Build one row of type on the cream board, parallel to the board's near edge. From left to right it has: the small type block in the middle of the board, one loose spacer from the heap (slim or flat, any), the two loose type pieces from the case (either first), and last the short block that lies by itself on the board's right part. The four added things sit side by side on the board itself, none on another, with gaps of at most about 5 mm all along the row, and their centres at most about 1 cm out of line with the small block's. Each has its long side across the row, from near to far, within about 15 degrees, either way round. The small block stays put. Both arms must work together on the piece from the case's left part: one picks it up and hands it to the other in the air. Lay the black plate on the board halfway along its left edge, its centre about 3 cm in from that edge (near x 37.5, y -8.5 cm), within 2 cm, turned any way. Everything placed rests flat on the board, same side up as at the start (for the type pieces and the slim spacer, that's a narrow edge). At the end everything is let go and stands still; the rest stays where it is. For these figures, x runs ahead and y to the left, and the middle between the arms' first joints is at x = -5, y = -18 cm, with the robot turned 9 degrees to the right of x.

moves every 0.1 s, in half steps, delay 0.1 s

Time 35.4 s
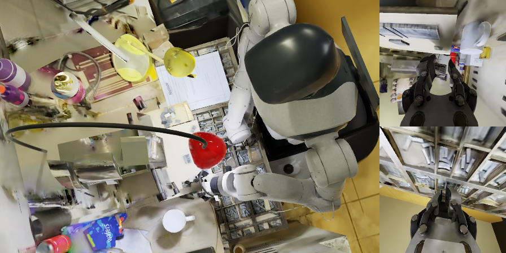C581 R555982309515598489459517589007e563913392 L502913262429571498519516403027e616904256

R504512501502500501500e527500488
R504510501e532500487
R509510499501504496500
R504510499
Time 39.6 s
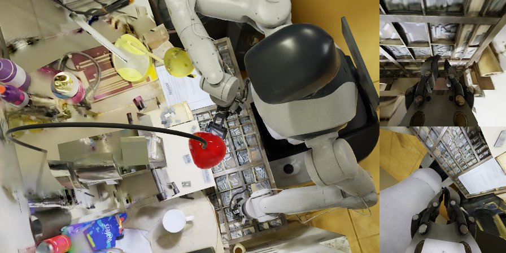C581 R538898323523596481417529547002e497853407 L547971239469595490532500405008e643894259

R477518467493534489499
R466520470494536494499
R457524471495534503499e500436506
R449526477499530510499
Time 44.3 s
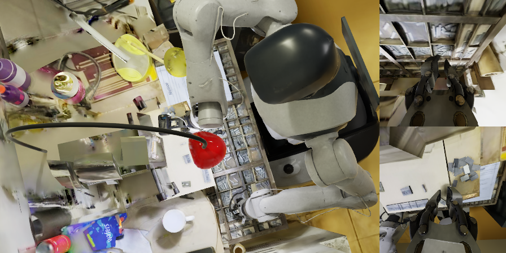C581 R495916315463593494495505600013e508802374 L547971239469595490532501405008e643894259

R482498517500516494500
R484500516500514494500e508488503
R485500514500514494500e509486499
R485498512501510498500
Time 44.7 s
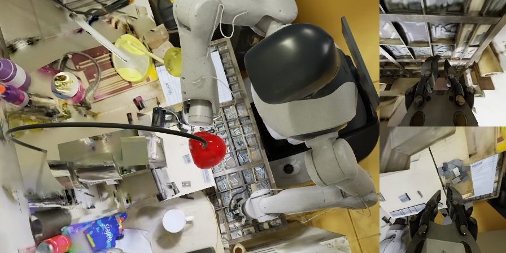C581 R492917320470595499509504600013e508801377 L547971239469595490532501405008e643894259

R489498507501508498500
R494498506501506498500
R492498506499506497500
R492500506499508496500e508490496
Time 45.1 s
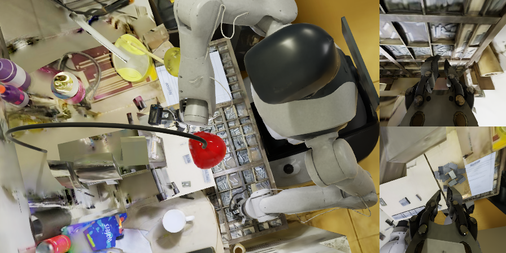C581 R491917322471596501514503599013e509800377 L547971239469595490532501405008e643894259

R491500508499508496500e511488493
R490498505
R495498503
hold
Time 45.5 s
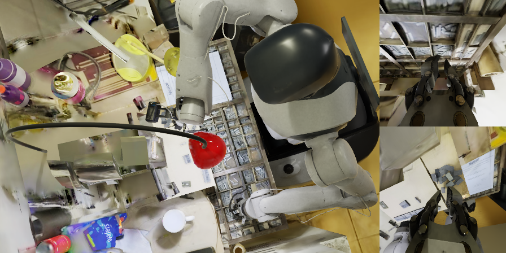C581 R489917323474596502518503598013e510799376 L547971239469595490532501405008e643894259

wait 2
R499504497
R499510497500502500500
R503516499
R504518501500504500500
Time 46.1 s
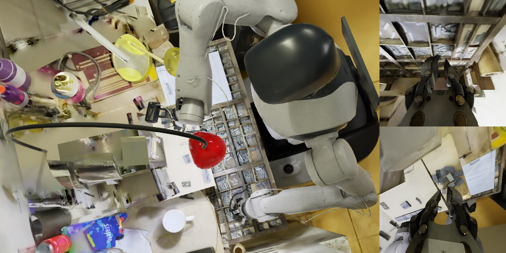C581 R489917323473596502519503598013e509799376 L547971239469595490532501405008e643894259

R504516501e504502482
R504512501e506500483
R502510501
R500510500
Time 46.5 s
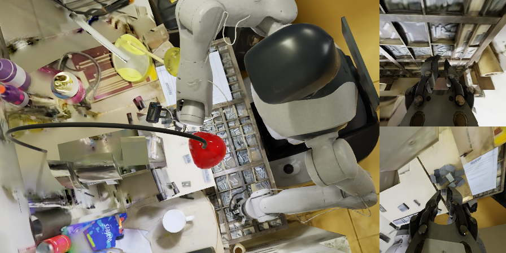C581 R490920322473596502520503598013e510800373 L547971239469595490532501405008e643894259

R500510500
R501510503
R501508503
R501506503
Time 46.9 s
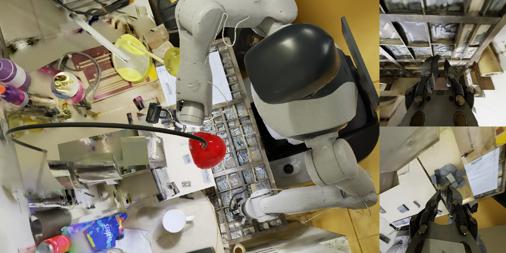C581 R489921322473596502520504598013e509800373 L547971239469595490532501405008e643894259

R501506503
R501506503
R503506503
R503506503
R503506503
R503506503
R503506503
R505506504
R507506504
R507506504503500499495
R507504504503500499495
R508504503501500498495
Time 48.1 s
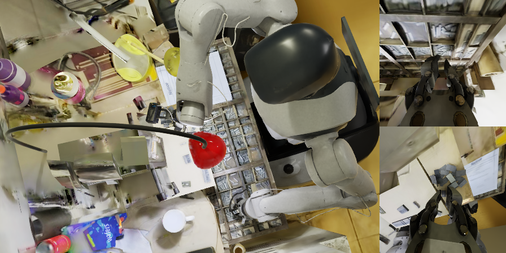C581 R489922322473596502520503598011e509800373 L547971239469595490532501405008e643894259

R506504502501500498495
R506504502501500498495
R506504502501500498495
R506504502501500498508
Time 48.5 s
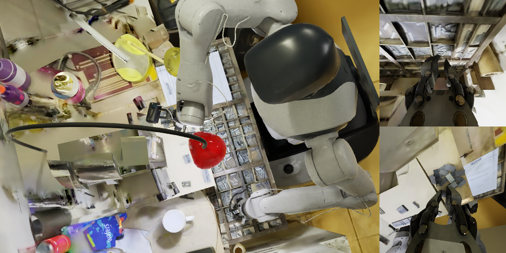C581 R489922323473596503521503598009e510800373 L547971239469595490532501405008e643894259

R506504502
R506504502
R506504502
R506504502
R504504501
R504504501
R504504501
R504496501
R504490501
R506478494499496502500
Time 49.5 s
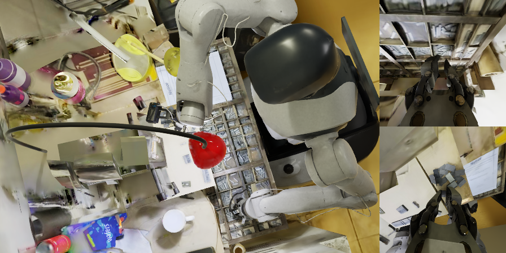C581 R490922323474596503521503598009e510800373 L547971239469595490532501405008e643894259

R503468484496492507500
R506470468493484515500
R510476457492476518500
R517484449493472521500
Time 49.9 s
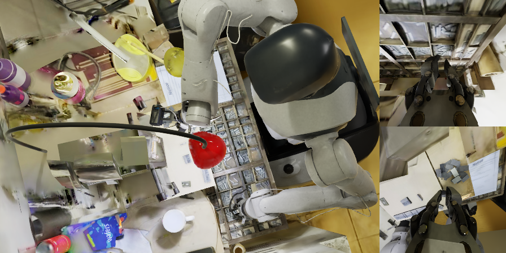C581 R492917319468595498512507599009e512797372 L547971239469595490532501405008e643894259

R515488444493470521500
R515494436494468519500
R510496438494472517500
R508500458499482510500
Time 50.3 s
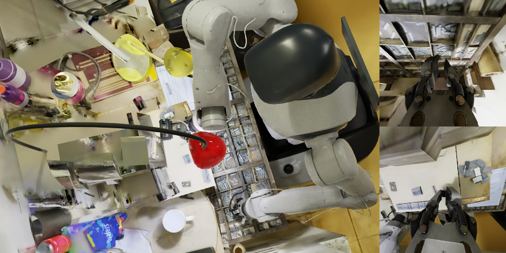C581 R495915307457589485490512599009e514797367 L547971239469595490532501405008e643894259

R503502465499486508500e492518487
R500502462497484508500e487522489
R503504465498488506500
R499502472500490506500
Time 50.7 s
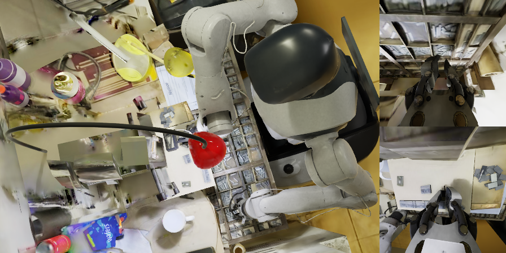C581 R496916300455587479478512597009e514800363 L547971239469595490532501405008e643894259

R499500478499492504500
R499502485499496502500e487518502
R498504487499496504500e482522503
R499506485
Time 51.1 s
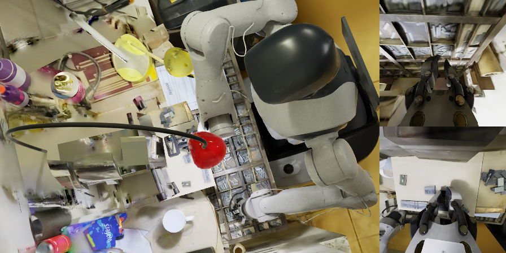C581 R496917297454586478473510596009e514802361 L547971239469595490532501405008e643894259

R497504489499498502500
R496502488499496502500
R497500491
R497502497e485516506
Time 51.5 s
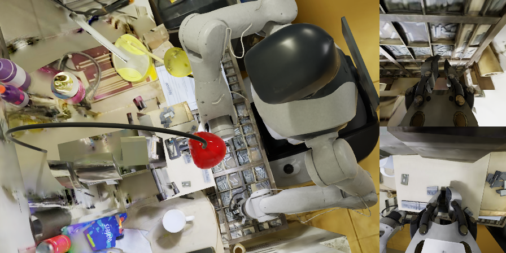C581 R496918295454585476471511595009e512805361 L547971239469595490532501405008e643894259

R497506497e483520507
R499504497
R497498497
R496498499499500502514
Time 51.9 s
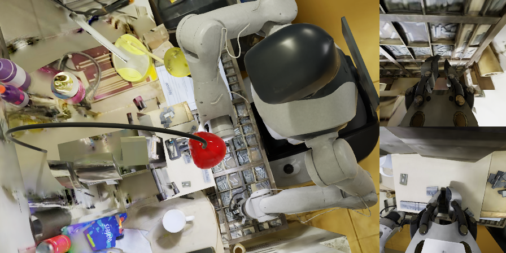C581 R496919294454585476471511595009e510807361 L547971239469595490532501405008e643894259

R495496496499500502505
R497496497
R497498497
hold
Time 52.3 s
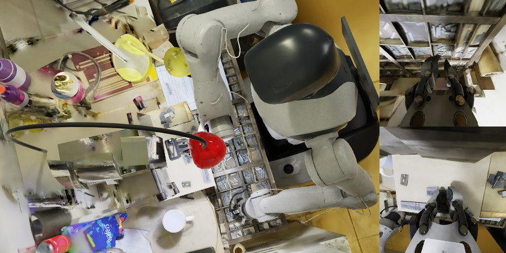C581 R496919294453585476471511595015e510807361 L547971239469595490532501405008e643894259

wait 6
L501502496496498499500
L501504490491498495500
L501512484483494488508
L499514477477492482508
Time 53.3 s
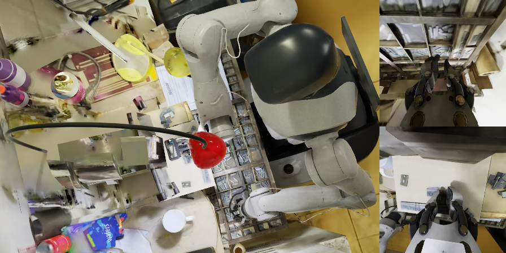C581 R496919294453585476471511595015e510807361 L547971237473595484534494406009e641895259

L497516478475492481510
L493514477476492484506
L496512488485494489500
L494510492488496492500
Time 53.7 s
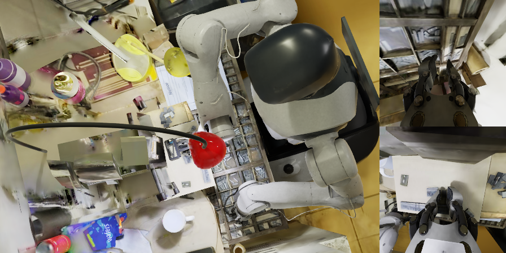C581 R496919294453585476471511595015e510807361 L548974232487593467538474411020e634899258

L499512491488496492500
L499512491490496492500
L497508495495498496500
L497508497
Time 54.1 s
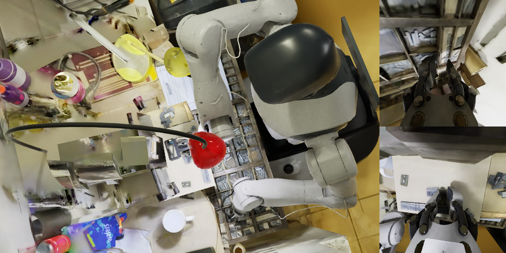C581 R496919294453585476471511595015e510807361 L548977230493591459539465415020e629901259

L499512496499500497500
L501510498e493506515
L498506499e495506515
L500506500
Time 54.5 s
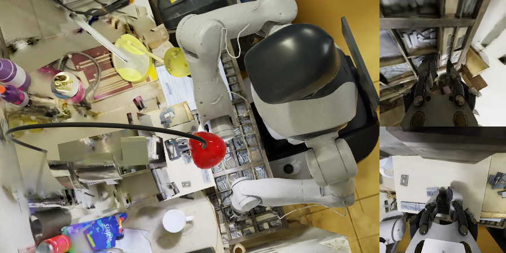C581 R496919294453585476471511595015e510807361 L548978230494591458538463415020e628902260

L503506499
hold
hold
hold
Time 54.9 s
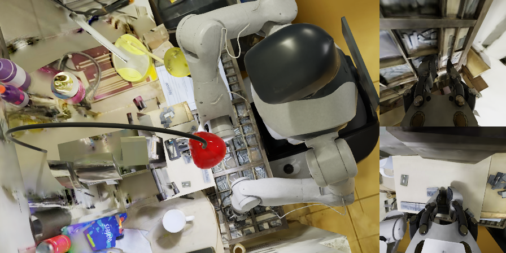C581 R496919294453585476471511595015e510807361 L547979230494591458538464415020e628902261

hold
hold
hold
hold
hold
L500504500
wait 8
L497502501
L495502503
L490502505
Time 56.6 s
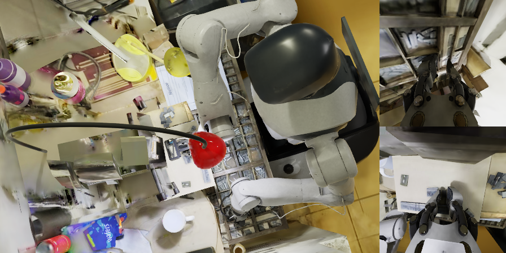C581 R496919294453585476471511595015e510807361 L547979229494591458538463415020e627903261

L485502508
L490502511
L499502515
L505502516e504504520
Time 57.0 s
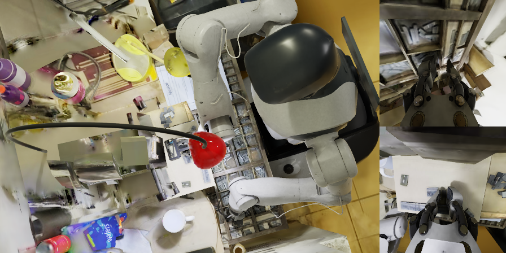C581 R496919294453585476471511595015e510807361 L545979230494590458538463415020e626903262

L505502516e505504523
L497502514
L489502509
L487502506
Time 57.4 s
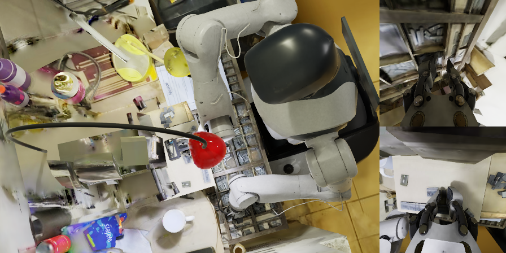C581 R496919294453585476471511595015e510807361 L545979232494591458538463415020e626904264

L488502504
L491498501
L491498501e494504511
L491496501e496504511
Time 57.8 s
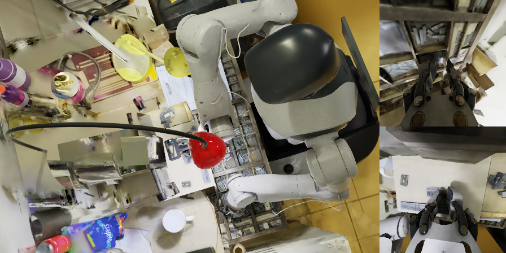C581 R496919294453585476471511595015e510807361 L544980233495591458538463415020e624904265

L491492501
L494484500503502505500
L496478501506502506500
L506478500512504508500
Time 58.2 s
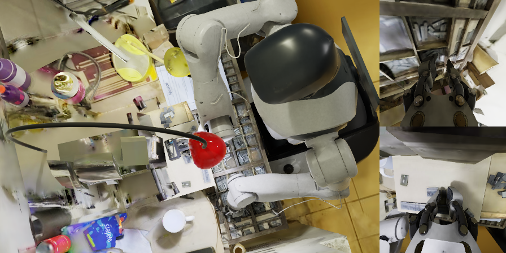C581 R496919294453585476471511595015e510807361 L543979233494591460538465414020e624905266

L510478501519506513500
L515480501522508516500e550480502
L516480501524508516500e550478502
L518480502524506516500
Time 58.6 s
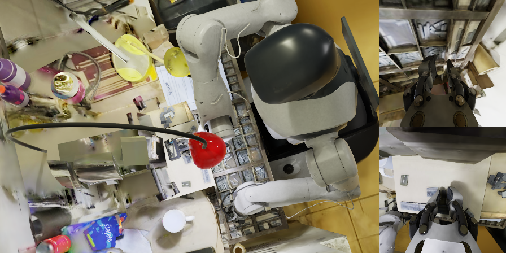C581 R496919294453585476471511595015e510807361 L545974235482595476535483408020e633901265

L515480499522506516500
L511486497516506510500
L508490494509504505500
L503494497
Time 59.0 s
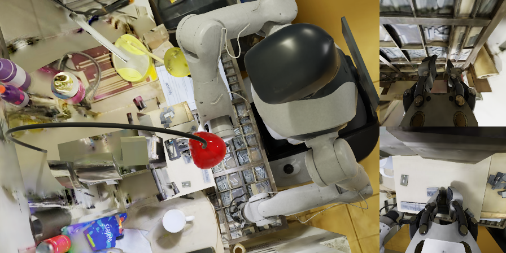C581 R496919294453585476471511595015e510807361 L548972236473596491532500405020e640897264

L501496496
L498496499
L496496499
L496496499
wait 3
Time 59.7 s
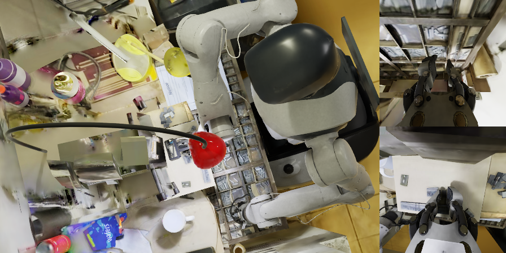C581 R496919294453585476471511595015e510807361 L548971236472596492531501405020e640897264

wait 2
L498508499501500498492
L496516499502500494492
L492526499504500489492
L488528498504500489500
L488524498503500491500
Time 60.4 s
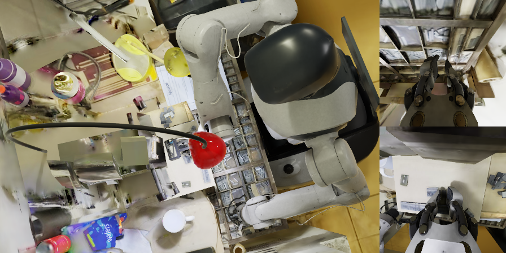C581 R496919294453585476471511595015e510807361 L547975235477597494531501405011e637899262

L492520497501500492500
L494518498
L496516499501500496500
L497514501e491500484
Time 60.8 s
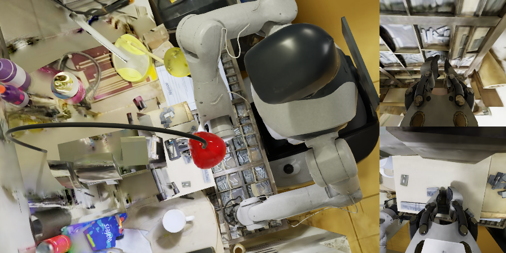C581 R496919294453585476471511595015e510807361 L546978235481598494531500405009e632901261

L497514501e495498484
L502516501
L502512501
L500508500
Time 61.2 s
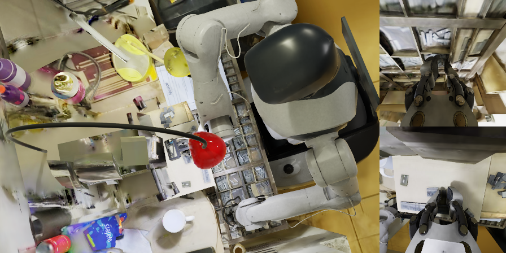C581 R496919294453585476471511595015e510807361 L545981235483598495531501405009e631901259

L500504500
hold
L499502502501500498491
L499502502501500498491
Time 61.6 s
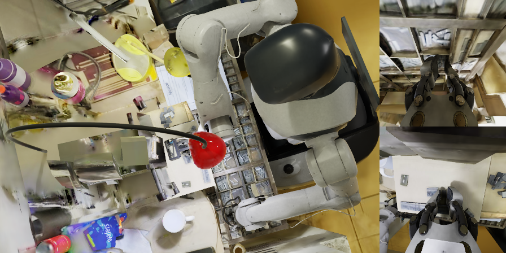C581 R496919294453585476471511595015e510807361 L545982235483598495531501405006e631901259

hold
hold
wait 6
R500494500 L502496501
R500490500 L502490501
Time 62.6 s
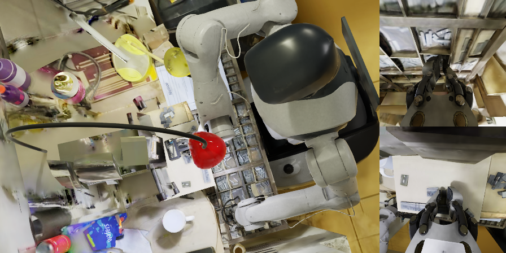C581 R496919294453585476471511595015e510807361 L545982235483599495531501405000e630901259

R504482501500496500500 L503474503498500506500
R505476504499492502500 L503460503496500513500
R509478505501482504500 L508452513496504520500
R516482508503472505500 L509446522494506525500
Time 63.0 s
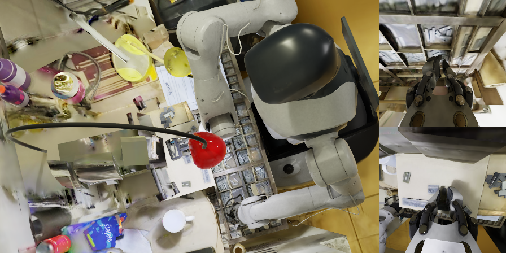C581 R497916294454585474465510593015e511805363 L545976236477597494531501405000e635899260

R521488511504468506500 L507450536496516524500
R521490513504466506500 L504456546499524521500
R521492513504466506500 L496458549500530519500
R520492515504466508500 L494460551501532517500
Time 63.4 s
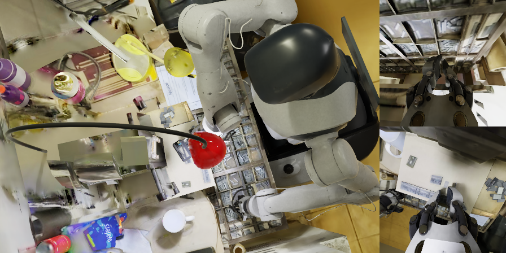C581 R502914296458584465443506582015e512801366 L545966244460592496518504402000e646893263

R521494513504466508500 L492462554503532518500
R520496515504466506500e502486520 L492462556503532518500
R521498513504466508500e502488520 L492462554501534517500
R523498514504466506500 L492460554500534519500
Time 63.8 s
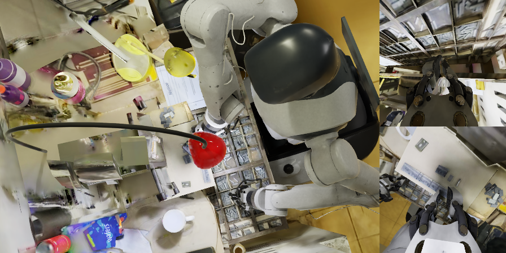C581 R508914298465583457424501564015e514797369 L543958256449586509493506400000e652887260

R525500515504466506495 L492460554500532519500
R518500515504466508495 L494462557503532518500
R522504516504464506500 L492462556503534518500
R520504515506466508500 L492462554501534517500
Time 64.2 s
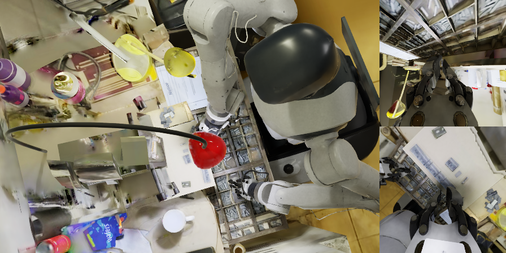C581 R513914300474583451409496542011e516794370 L541951267441578523469505405000e655882256

R520504515506466508500 L490460556501534517500
R523506512504464506500e506494502 L490460556503534518500
R521508513504466508500e503496503 L490460556502532520500
R523508514504466506500 L490460554500532519500
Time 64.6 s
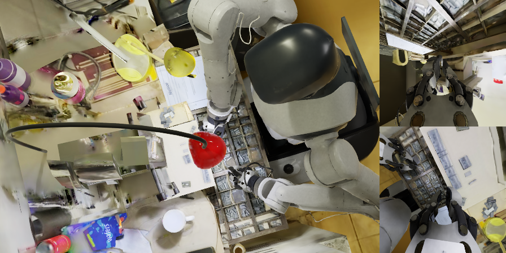C581 R518915302482584448402491519011e518792370 L539944278439571537449501414000e655880251

R525512515506466506500 L489460558500534519500
R521510513506466508500 L488458555502534520500
R525512515504464508500 L488458555502534520500
R523512514504464508500e499502496 L489460553500532519500
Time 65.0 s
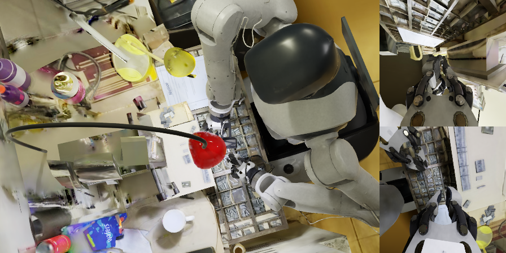C581 R524917304492585447401487494011e521790368 L538936289441562552431494428000e652879245

R523516514506466506500e494506498 L489460553503532518500
R523516512505466504500 L489462551503530518500
R521516511503468505500 L490472535500522513500
R520518511504470506500 L494482523499514508500e472496465
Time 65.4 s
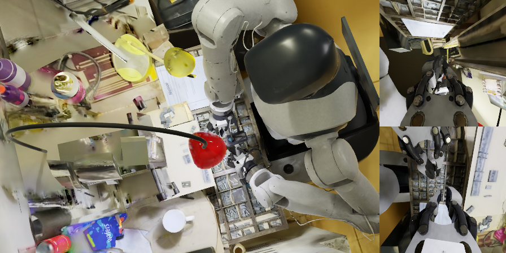C581 R530920307503586449408482464011e521791366 L536928301447553566417484447000e646882240

R516514510503478503500e487512500 L497490509501508504500e480488464
R509508505501484503500e480512510 L503496505
R504502499
hold
